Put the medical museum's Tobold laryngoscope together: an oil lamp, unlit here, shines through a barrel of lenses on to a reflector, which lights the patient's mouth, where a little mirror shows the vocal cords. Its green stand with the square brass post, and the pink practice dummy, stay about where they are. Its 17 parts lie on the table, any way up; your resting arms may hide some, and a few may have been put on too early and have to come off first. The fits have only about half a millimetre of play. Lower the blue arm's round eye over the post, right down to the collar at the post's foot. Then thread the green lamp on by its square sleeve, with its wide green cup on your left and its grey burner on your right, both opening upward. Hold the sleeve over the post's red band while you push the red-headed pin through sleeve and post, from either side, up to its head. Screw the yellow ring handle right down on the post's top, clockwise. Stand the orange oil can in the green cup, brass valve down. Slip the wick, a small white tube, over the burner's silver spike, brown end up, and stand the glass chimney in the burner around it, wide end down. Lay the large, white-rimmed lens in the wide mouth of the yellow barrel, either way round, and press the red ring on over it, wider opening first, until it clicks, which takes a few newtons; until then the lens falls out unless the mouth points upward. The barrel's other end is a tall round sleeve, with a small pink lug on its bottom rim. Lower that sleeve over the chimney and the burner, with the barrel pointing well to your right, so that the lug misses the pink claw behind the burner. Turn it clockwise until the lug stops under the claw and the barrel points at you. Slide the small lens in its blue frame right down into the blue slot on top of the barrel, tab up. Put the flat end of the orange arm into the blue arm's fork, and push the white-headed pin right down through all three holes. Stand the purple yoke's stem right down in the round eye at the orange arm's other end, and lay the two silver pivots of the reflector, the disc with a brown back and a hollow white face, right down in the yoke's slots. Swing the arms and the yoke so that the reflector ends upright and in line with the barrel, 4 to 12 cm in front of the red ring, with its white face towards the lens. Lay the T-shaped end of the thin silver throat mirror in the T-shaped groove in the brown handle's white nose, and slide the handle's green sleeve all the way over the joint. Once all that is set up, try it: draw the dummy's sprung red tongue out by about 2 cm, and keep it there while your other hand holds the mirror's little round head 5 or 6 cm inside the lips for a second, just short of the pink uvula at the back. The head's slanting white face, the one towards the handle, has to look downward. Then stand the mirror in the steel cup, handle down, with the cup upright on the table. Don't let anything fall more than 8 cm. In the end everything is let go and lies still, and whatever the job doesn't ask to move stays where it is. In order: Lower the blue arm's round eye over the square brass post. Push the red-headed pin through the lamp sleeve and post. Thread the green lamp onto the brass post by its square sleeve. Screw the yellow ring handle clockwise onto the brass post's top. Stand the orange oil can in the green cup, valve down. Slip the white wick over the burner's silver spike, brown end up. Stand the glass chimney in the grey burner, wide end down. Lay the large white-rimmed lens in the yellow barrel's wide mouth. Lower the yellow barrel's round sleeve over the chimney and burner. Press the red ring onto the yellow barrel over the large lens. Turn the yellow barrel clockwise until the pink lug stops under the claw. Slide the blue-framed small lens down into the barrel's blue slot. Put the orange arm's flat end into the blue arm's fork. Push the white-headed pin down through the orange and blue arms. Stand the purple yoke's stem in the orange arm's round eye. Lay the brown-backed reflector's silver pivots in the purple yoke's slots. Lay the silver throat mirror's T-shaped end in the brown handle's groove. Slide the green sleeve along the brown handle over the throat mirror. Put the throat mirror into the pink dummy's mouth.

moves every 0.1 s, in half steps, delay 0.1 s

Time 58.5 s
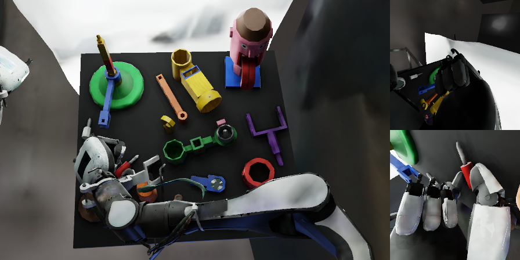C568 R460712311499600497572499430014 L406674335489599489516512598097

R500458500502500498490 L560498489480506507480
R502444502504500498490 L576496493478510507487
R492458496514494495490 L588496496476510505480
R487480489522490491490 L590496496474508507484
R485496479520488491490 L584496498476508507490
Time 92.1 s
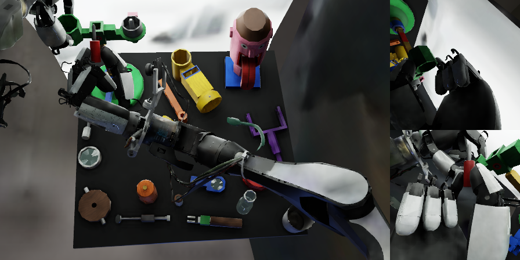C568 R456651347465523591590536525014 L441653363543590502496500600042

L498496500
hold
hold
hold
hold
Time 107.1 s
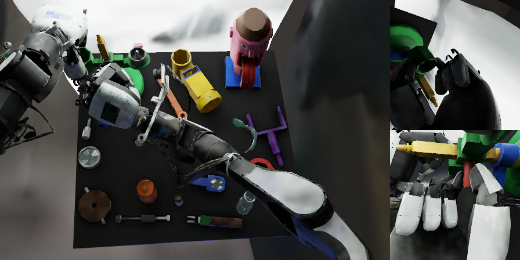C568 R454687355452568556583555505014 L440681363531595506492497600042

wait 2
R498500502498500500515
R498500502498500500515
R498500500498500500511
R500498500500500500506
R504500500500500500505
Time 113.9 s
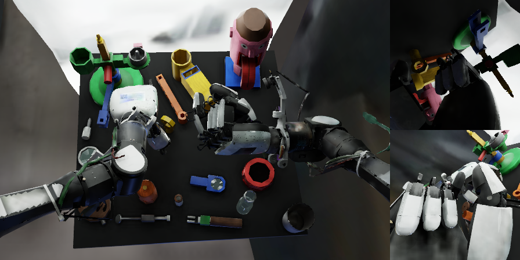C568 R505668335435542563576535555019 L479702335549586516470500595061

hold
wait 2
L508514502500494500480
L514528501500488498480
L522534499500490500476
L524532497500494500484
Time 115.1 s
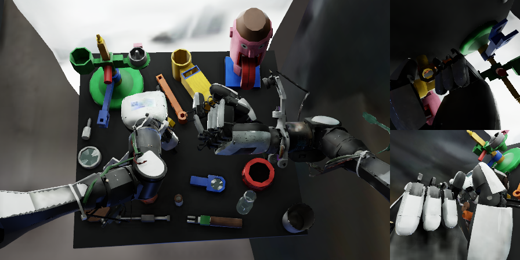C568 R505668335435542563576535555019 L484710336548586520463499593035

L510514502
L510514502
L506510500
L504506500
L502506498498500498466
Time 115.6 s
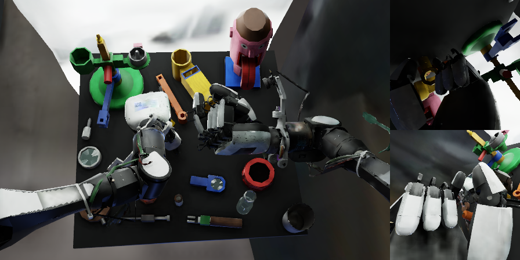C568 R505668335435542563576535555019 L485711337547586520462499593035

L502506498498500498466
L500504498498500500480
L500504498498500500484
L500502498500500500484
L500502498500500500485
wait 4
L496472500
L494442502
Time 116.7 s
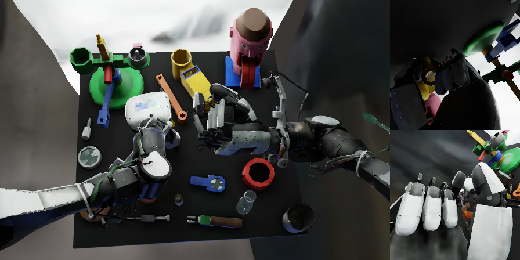C568 R505668335435542563576535555019 L485712336548586520463500593019

L494444506502498498490
R483498525494506500500 L475444527506490498490
R466496550488510503500 L456448534506484498490
R455490560488512505500 L448448536506482498490
R451490556488514509500 L442444541508480500490
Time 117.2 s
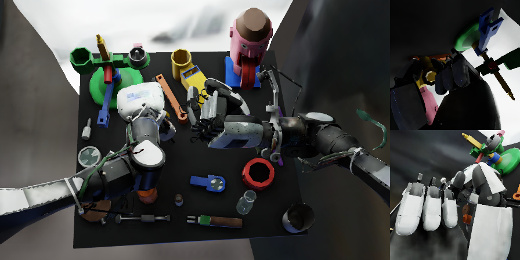C568 R503669338436546562577537551019 L482703338548585520459501591019

R446494550486516509500 L438446541508480498490
R444500547486518509500 L436448539508480498490
R436508535488514507500 L432448535506478498490
R429518525490510504500 L429448533506476496490
R427522517492508502500 L433448531508478496490
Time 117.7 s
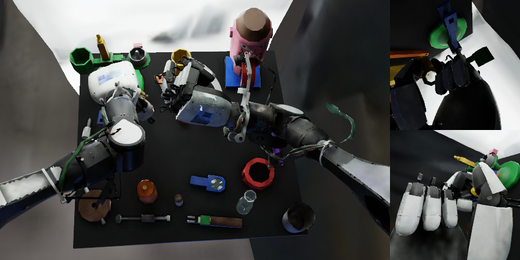C568 R491669351444550566582547534019 L469692345545584531445499583019

R426534507494506500500 L431450529506478496490
R428542499494506498500 L429450525506476494490
R432548495494504496500 L429450523506476494490
R454532494 L415450522506474496490
R476520495 L401446523506470498490
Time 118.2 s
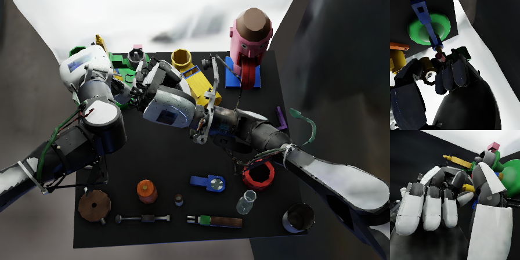C568 R477676354448552568584547527019 L459683349546580538434502575019

R488512493 L395446523506468498490
R498502498 L407452514504468494490
L422454508504472490490
L434456507504476490490
L448450510502472490490
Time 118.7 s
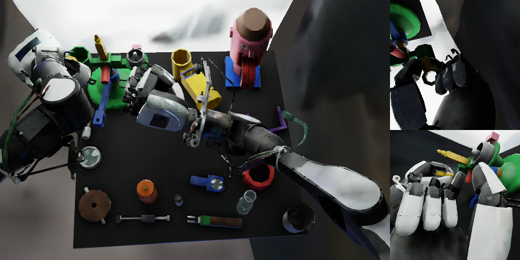C568 R474678353449554567584546528019 L439673353538578550418504557019

L455444514500466490490
L493436518494476496490
L535434520488488503490
L555442524492494502490
L556446534492488502490
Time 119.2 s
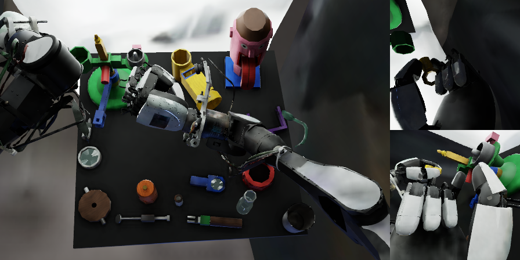C568 R474678353449554567584546528019 L432661355528581551408508539019

L542448542488478505490
L552460542494478506490
L570476533500486508490
L573488523498492508490
L561490519500494508490
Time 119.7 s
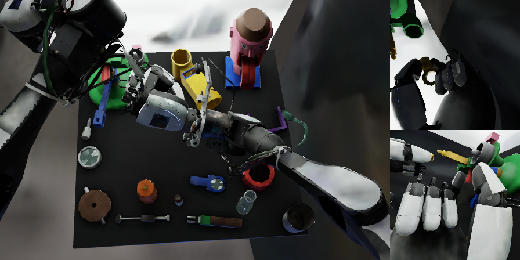C568 R475678353449554567584546528019 L440654361518585549403506525019

L541490514502496506490
L528498507500498504490
L518504503500496504490
L514504503
L514504503
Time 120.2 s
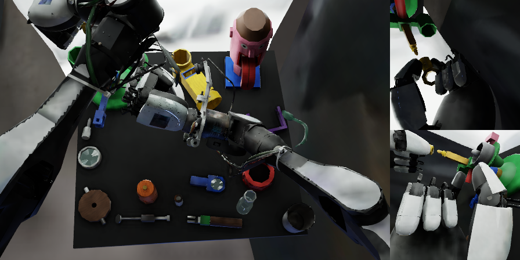C568 R475678353449554567584546528019 L450656364512587548402502522019

L514502503502498502490
L512504503
L512504503502498504490
L508498504
L504494502
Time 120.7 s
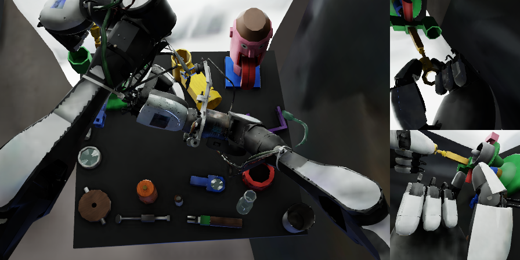C568 R475678353449554567584546528019 L453658364510587548402500521019

L500492502
L496492502
L496492502
L498492502
L498494502
L498496502
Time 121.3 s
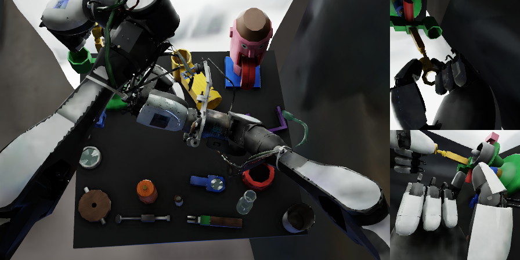C568 R475678353449554567584546528019 L454658364509587549402499521019

hold
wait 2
L496506500500500498490
L494512500498500496490
L494514500
L494516500
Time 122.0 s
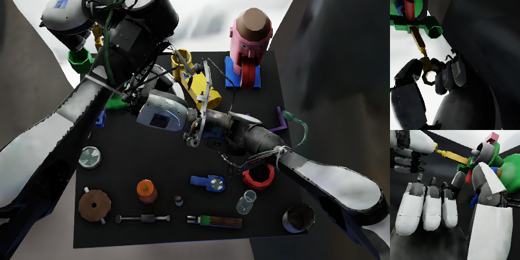C568 R475678353449554567584546527019 L454658364510587549402500520019

L494518498
L496522498
L496520496
L496520494
L496520494
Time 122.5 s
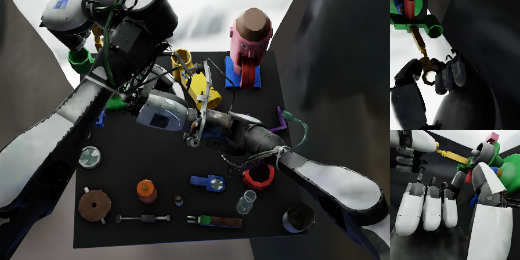C568 R475678353449554567584546527019 L453658365510586550402500520019

L496520494
L498520494
L496520494
L496518494
L498516496
L498516496
L498516496
L498516494
L498516494
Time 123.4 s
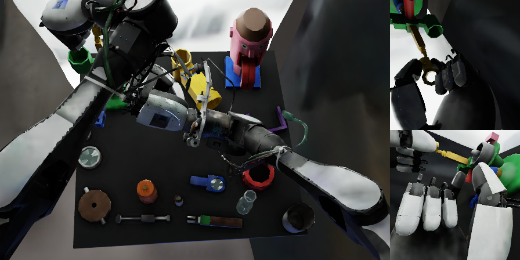C568 R475678353449554567584546527019 L453658365510586550402500521019

L498516494
L498516496
L498516496
L498516494
L498516494
L496506494
L494496492
L494488492
L494480492
L498488494
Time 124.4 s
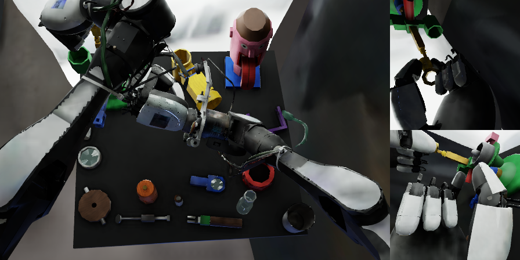C568 R475678353449554567584546527019 L453658365512586549402501522019

L500490504
L502490506
L504486506
L504482506
L504482504
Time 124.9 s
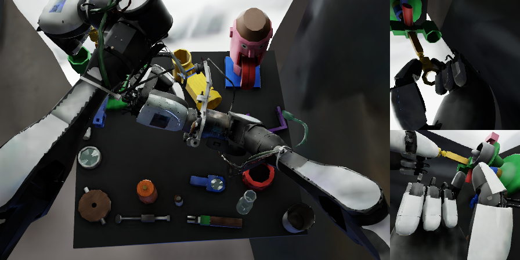C568 R475678353449554567584546527019 L452660363511588547402502520019

L502482504
L502482504
L502486504
L502490504
L500496502
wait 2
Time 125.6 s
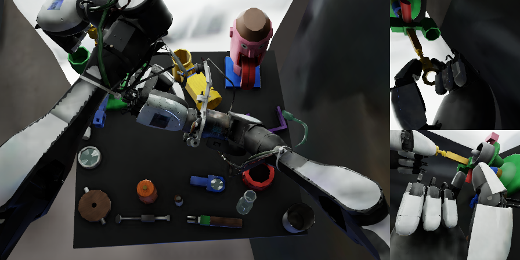C568 R475678353449554567584546527019 L452659364511587548402501520019

hold
L502504500
L504508500
L504512502
L504516502
L504512500
L502506500
hold
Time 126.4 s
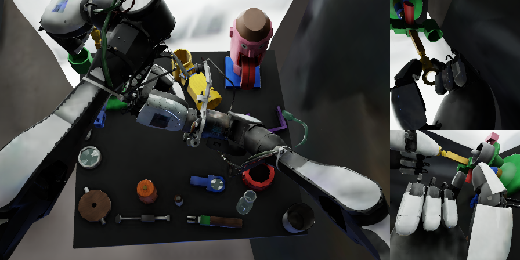C568 R475678353449554567584546527019 L453660364511587548402501520019

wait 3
L498506500
L498510498
L498512498
L496514498
L498510500
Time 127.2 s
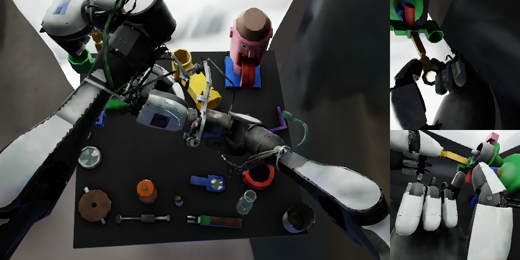C568 R475678353449554567584546527019 L453661364511587548402501520019

L498508498
L498508498
L498508498
L498508498
L498508498
L498508498
L498508498
L498508498
L498506498
L500506498
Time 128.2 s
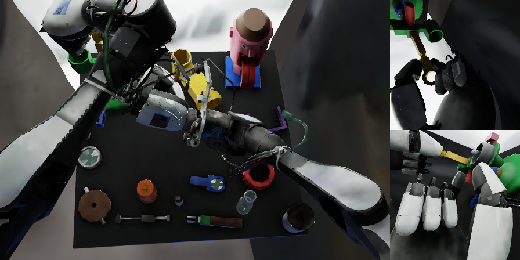C568 R475678353449554567584546527019 L453661364510587549402500520019

L502506498
L502506498
L502506500
L502504500
L502504498
L502504498
L502504500
L500504500
L502504498
L500500498
L498494498500500500490
L498492498
L500490498
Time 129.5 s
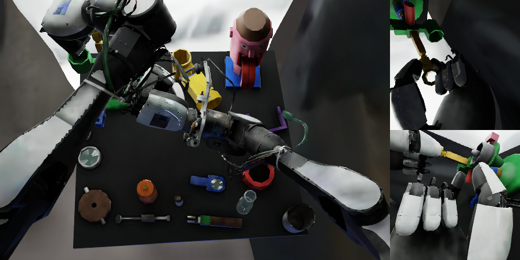C568 R475678353449554567584546527019 L453661364510586549402500520019

L500498498500506500490
L500506498500512500490
L496506498500510500490
L496508498498518500490
L498510498498528500490
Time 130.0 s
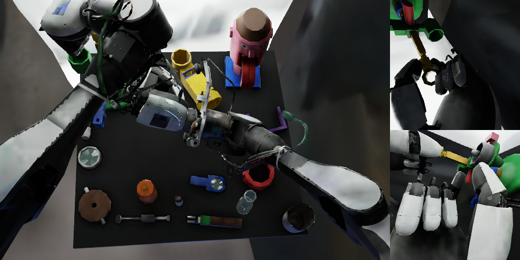C568 R475678353449554567584546527019 L453661364513586549404500527019

L496508500500534498490
L494506498500538498490
L494508498498540496490
L494508500498540496490
L498508500500538496490
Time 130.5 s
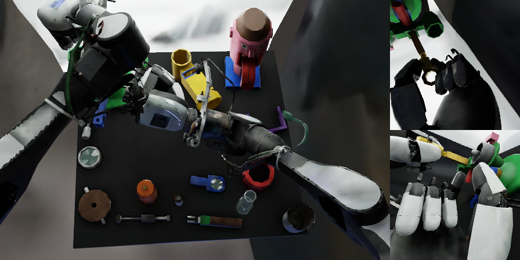C568 R475678353449554567584546527019 L453662364526587542417498555019

L498508500500538496490
L498508500500540496490
L498508500500538494490
L498510500500538494490
L496510498498538496490
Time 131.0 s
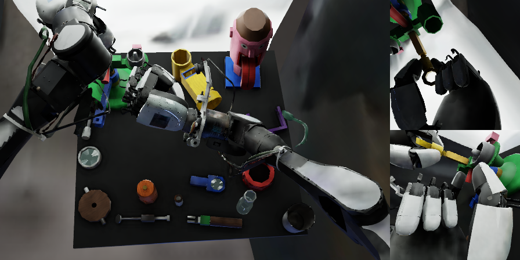C568 R475678353449554567584546527019 L453662364537587531437499578019

L494510498498536496490
L494510498498534496490
L494512498498536498490
L494512498498536498490
L494510500498532498490
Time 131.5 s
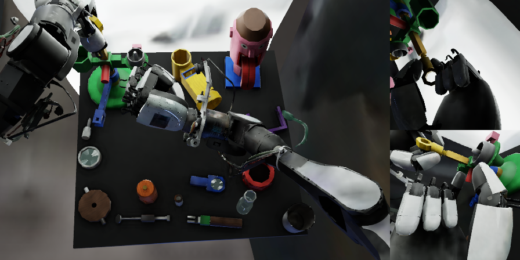C568 R475678353449554567584546527019 L453662365547587514472499596019

L496510500496528498490
L500512500496526500490
L500510500496522500490
L500512498496520502490
L500512496496520502490
